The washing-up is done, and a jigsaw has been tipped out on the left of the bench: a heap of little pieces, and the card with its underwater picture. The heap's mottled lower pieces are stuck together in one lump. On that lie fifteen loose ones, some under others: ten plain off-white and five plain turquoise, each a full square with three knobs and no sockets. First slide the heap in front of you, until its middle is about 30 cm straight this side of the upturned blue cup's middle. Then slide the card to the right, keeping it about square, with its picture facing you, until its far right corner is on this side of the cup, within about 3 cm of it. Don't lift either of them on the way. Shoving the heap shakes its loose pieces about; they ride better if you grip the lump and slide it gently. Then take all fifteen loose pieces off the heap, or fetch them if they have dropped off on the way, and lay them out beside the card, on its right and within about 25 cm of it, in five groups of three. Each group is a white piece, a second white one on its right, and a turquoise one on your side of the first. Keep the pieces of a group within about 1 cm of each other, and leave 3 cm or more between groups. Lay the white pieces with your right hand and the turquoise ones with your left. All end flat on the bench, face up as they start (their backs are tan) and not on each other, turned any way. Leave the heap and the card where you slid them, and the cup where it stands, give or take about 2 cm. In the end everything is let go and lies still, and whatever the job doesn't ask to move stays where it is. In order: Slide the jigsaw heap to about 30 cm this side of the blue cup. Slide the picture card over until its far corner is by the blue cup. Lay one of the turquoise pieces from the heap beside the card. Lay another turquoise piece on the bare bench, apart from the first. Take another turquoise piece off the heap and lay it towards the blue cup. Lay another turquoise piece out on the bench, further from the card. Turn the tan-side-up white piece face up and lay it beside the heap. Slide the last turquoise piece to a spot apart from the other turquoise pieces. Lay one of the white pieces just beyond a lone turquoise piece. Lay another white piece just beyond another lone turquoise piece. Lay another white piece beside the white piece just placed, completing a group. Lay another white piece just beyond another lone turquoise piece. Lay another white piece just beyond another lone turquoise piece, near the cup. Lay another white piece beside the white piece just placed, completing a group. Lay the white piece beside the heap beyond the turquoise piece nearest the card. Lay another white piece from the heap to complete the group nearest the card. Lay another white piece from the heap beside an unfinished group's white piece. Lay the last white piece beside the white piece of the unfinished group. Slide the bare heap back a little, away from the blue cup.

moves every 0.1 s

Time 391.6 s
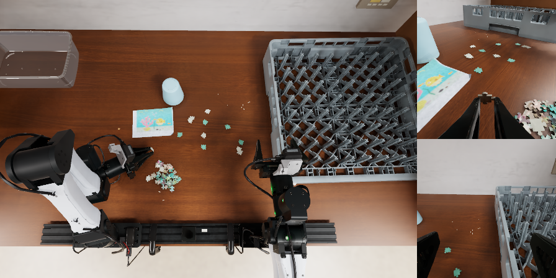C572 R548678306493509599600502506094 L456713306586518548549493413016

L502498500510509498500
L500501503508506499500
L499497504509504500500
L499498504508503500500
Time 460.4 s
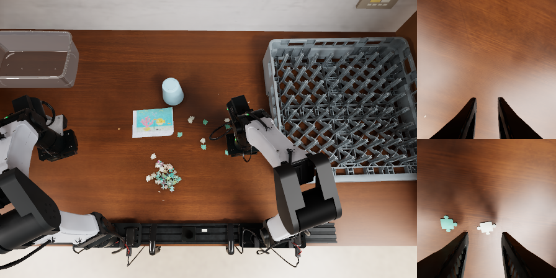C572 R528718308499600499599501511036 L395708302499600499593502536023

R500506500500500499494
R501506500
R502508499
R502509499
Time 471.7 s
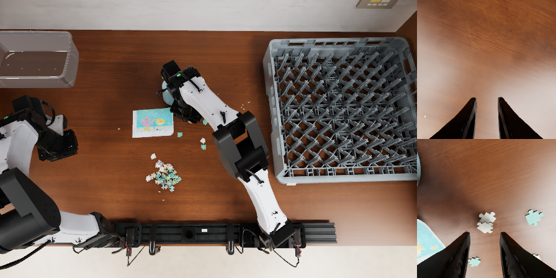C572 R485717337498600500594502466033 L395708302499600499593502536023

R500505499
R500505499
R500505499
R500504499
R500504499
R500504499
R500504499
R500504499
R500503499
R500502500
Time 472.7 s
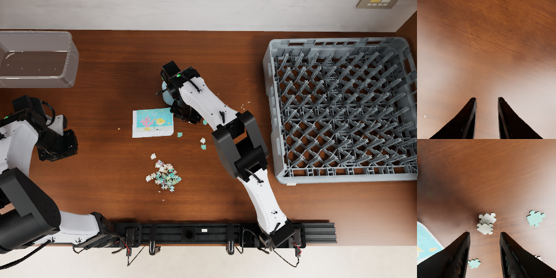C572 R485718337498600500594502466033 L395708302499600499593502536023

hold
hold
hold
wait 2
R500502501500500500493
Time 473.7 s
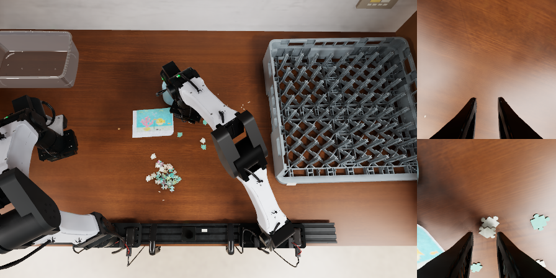C572 R484719338498600500594503466026 L395708302499600499593502536023

R502508497
R503507496
R504507496
R504507495
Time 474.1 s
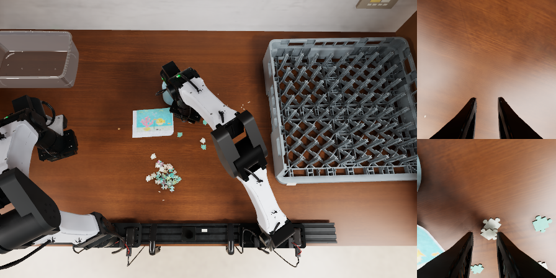C572 R484719338497600501594503466026 L395708302499600499593502536023

R504507495
R503505496
R501503498
hold
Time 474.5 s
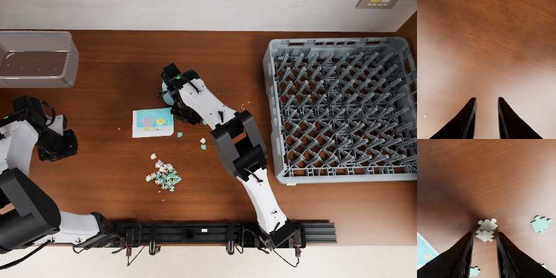C572 R485721337498600500594502466026 L395708302499600499593502536023

hold
hold
hold
hold
R500500500500500500488
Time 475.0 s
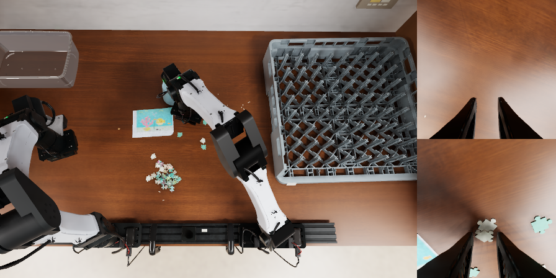C572 R485721337498600499594501466023 L395708302499600499593502536023

R500500500500500500488
R500500500500500500494
hold
hold
hold
R500500500500500500507
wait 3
R497494504502500501500
R494488508504500502500
R494476508504500503500
R494465508504500503500
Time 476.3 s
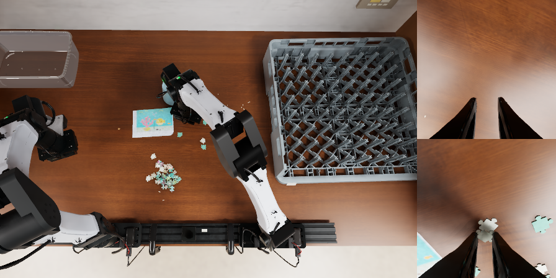C572 R485720337498600499594501466017 L395708302499600499593502536023

R497463511503501503500
R501465513502502504500
R509473514499504505500
R515480514497506505500
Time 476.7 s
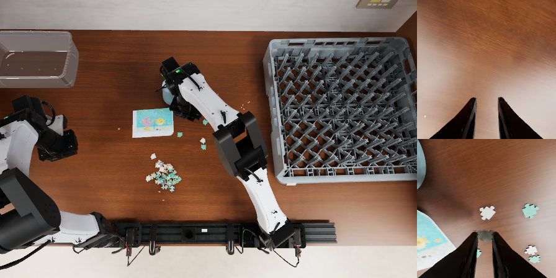C572 R486714337497600497594501465017 L395708302499600499593502536023

R522484517495507505500
R523488517494507505500
R521493515493507505500
R520496513493506505500
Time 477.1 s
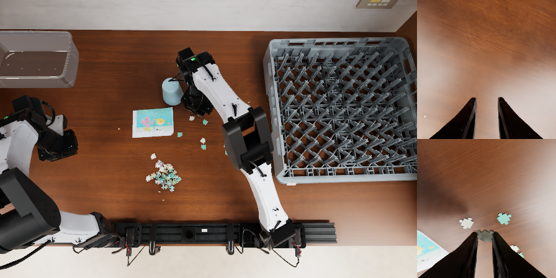C572 R494713340495599488590499456017 L395708302499600499593502536023

R514500512495504505500
R510503511497503505500
R505504509499501505500
R502504507500500504500
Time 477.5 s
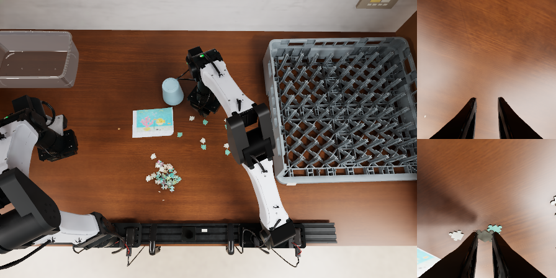C572 R497716341492598483588498452017 L395708302499600499593502536023

R502503505500499503500
R503505504
R504508503
R505507502
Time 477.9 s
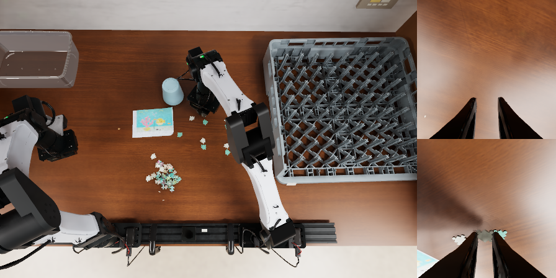C572 R497718342490598483588500452017 L395708302499600499593502536023

R505506502
R505504502
R505504503
R505503502
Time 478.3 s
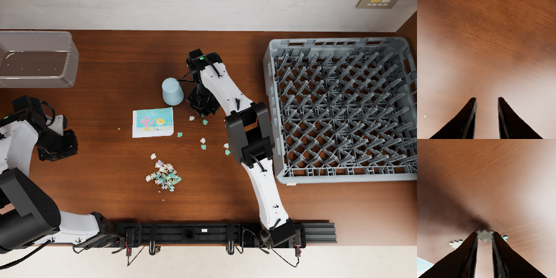C572 R497720341490598483588500452017 L395708302499600499593502536023

R505502502
R505501503
R505500503
R505499503
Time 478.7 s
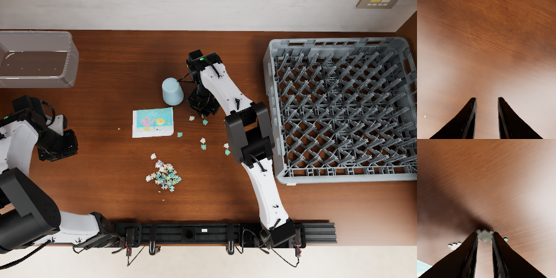C572 R497720341491598483588500452017 L395708302499600499593502536023

R505499503
R504499503
R503499502
hold
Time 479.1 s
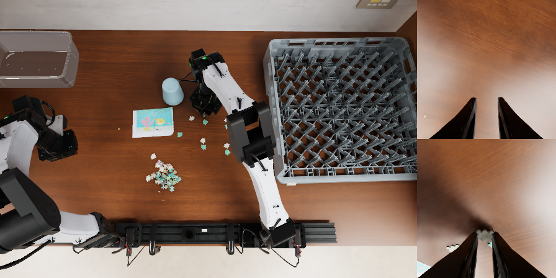C572 R498720342490598483588501452017 L395708302499600499593502536023

hold
hold
R499498502501500500516
R499496504502500500516
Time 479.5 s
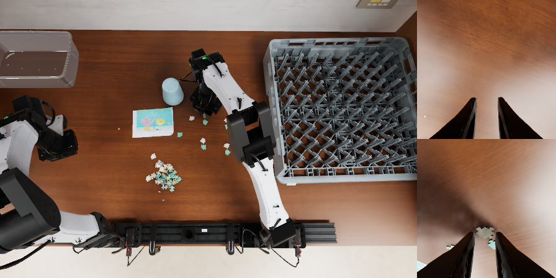C572 R498720342490598483588501453028 L395708302499600499593502536023

R497488510504500501509
R496479516506500502500
R492475515508497502500
R491477509507494500500
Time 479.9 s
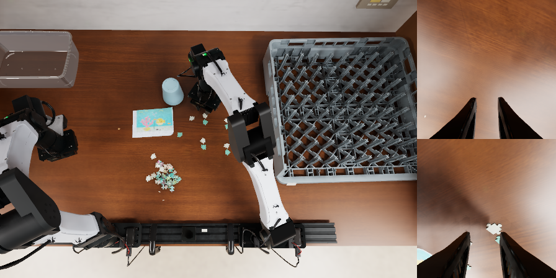C572 R497717345488598486588504454032 L395708302499600499593502536023

R486482500508488497500
R480482498510483496500
R473483494512479495500
R471482494513478495500
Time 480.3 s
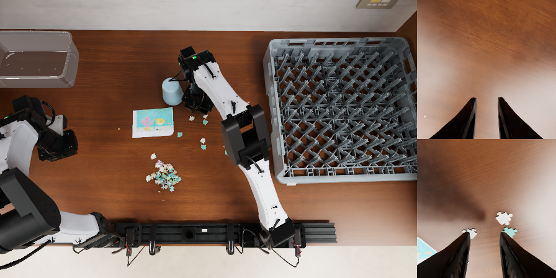C572 R491716342494599488595502468032 L395708302499600499593502536023

R481481498512484497500
R487485502511488498500
R490489501510491498500
R492488500509492498500
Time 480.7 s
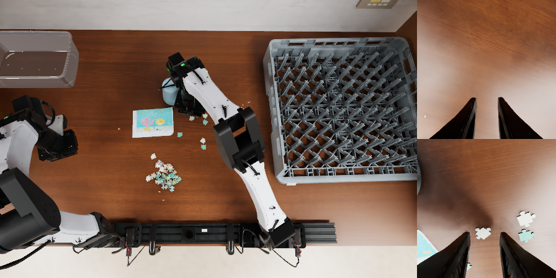C572 R487719341498600493598500480032 L395708302499600499593502536023

R493487498508494499500
R495485498507496500500
R498484499506497501500
R498483501506498501500
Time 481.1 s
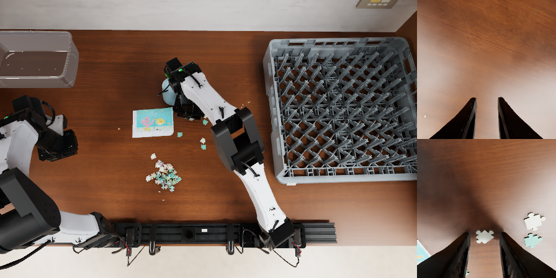C572 R486721339499600494599500483032 L395708302499600499593502536023

R499484500506499501500
R499487499506499500500
R499487499505499500500
R499487499504499499500
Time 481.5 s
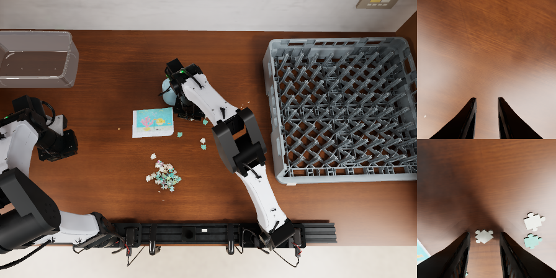C572 R487721339498600496599501484032 L395708302499600499593502536023

R499486500504499499500
R499486500504499499500
R499486500504499499500
R499487500504499499500
R498487500504499500500
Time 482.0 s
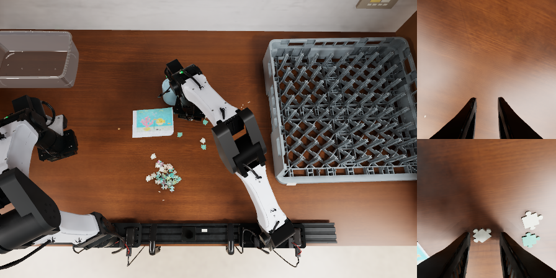C572 R487721339499600496599500484032 L395708302499600499593502536023

R497487501503499501500
R497489502
R498494502
R499498502
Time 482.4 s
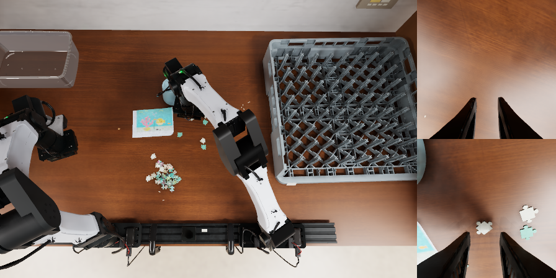C572 R487718339499600499599501485032 L395708302499600499593502536023

hold
hold
hold
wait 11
R500504499500501500492
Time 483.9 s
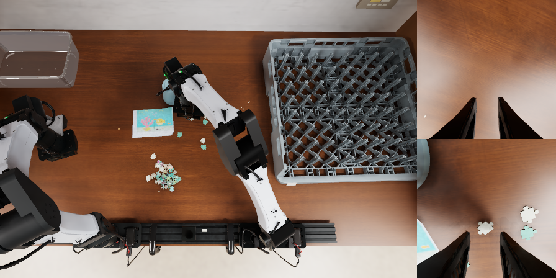C572 R486718339499600499599501485033 L395708302499600499593502536023

R500507499500501500492
R500507499
R502509497
R502512496
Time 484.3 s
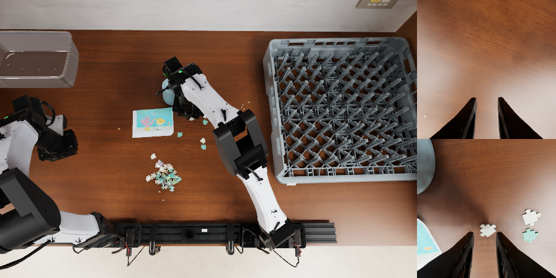C572 R486718340498600501599502485025 L395708302499600499593502536023

R503513496
R504515494497501498500
R505516493497501498500
R505516492497501498500
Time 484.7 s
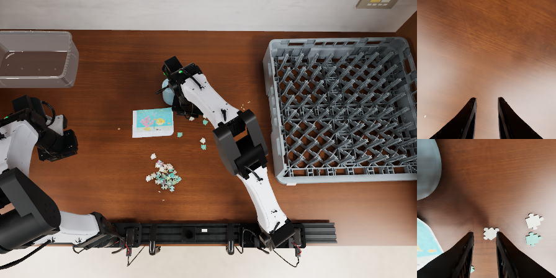C572 R485718341497600502599504485025 L395708302499600499593502536023

R506516491496501497500
R506514491496501497500
R505513492497501497500
R505513492496501497500
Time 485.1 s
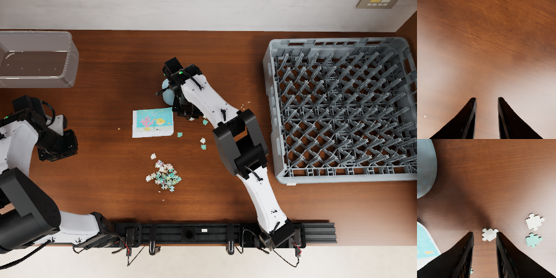C572 R485719341497600502599503485025 L395708302499600499593502536023

R504512493497500498500
R503510495
R503508496
R501505499
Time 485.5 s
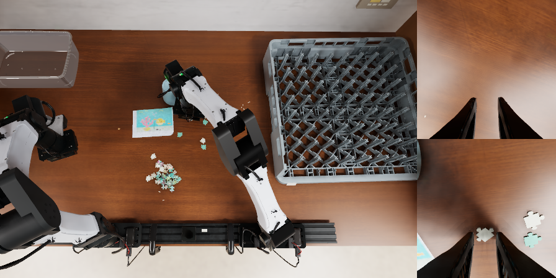C572 R486720339498600500599501485025 L395708302499600499593502536023

R500504500
R500504500
R500504499
R500504499
R501503499
R500503499
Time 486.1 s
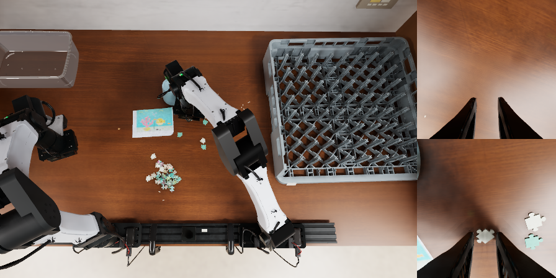C572 R486721339498600500599502485025 L395708302499600499593502536023

hold
hold
hold
R500501500500500500489
R500501500500500500489
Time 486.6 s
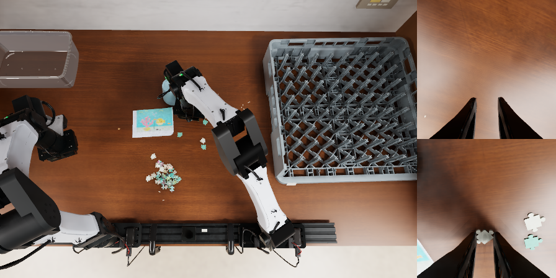C572 R487721339499600500599501485019 L395708302499600499593502536023

R500501500500500500495
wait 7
R497494504501500501500
R494488508503500502500
R494477508504500503500
R494465508504500503500
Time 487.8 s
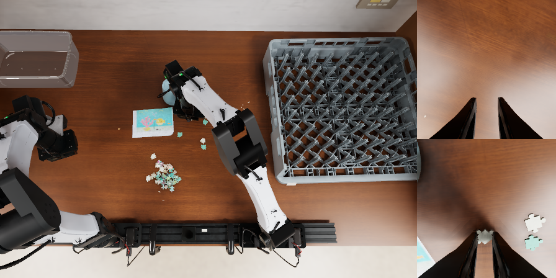C572 R486720340499600500599501485018 L395708302499600499593502536024

R495464509504497503500
R496466511505494503500
R500472510504487503500
R504475509504480503500
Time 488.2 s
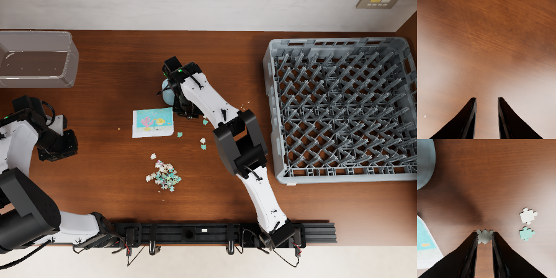C572 R486717340499600499600501491018 L395708302499600499593502536024

R506476509504476503500
R509476509504474503500
R512476510503473502500
R513477508503473502500
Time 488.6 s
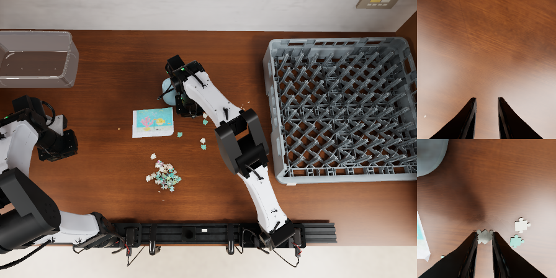C572 R488717340499600498599501515018 L395708302499600499593502536024

R513477507503472502500
R512477507504472503500
R513477506504472503500
R513474506504472503500
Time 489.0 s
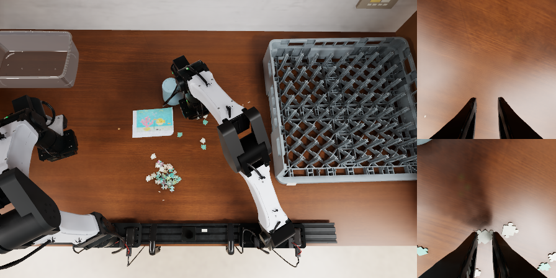C572 R492719339501600495592501540018 L395708302499600499593502536024

R512471508505472504500
R511470509505472504500
R511471509505472504500
R512472509505472503500
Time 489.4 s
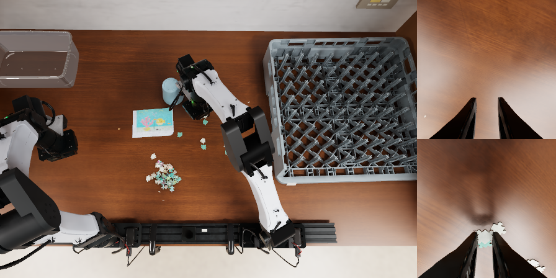C572 R496718340502600494578503562018 L395708302499600499593502536024

R512473507505472503500
R512473508506472503500
R512474508506472504500
R512475509506472503500
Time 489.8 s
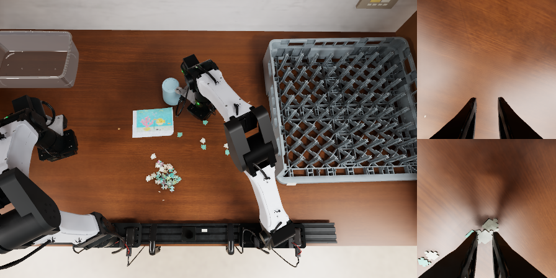C572 R498719339502600493562504578018 L395708302499600499593502536024

R512477509506472503500
R511478509506472503500
R510480509506475503500
R508481509506479503500
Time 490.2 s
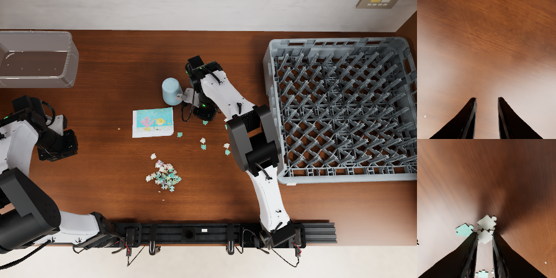C572 R502720339502600493539505592018 L395708302499600499593502536024

R506483507506486502500
R505486506506492502500
R505488505505496502500
R506490504504497501500
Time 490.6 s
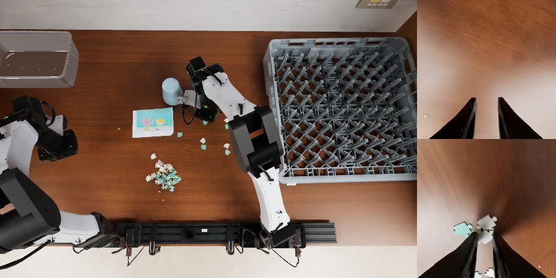C572 R502721340501600496531504595018 L395708302499600499593502536024

R506493503503498501500
R506494503503499501500
R506496502
R507498502
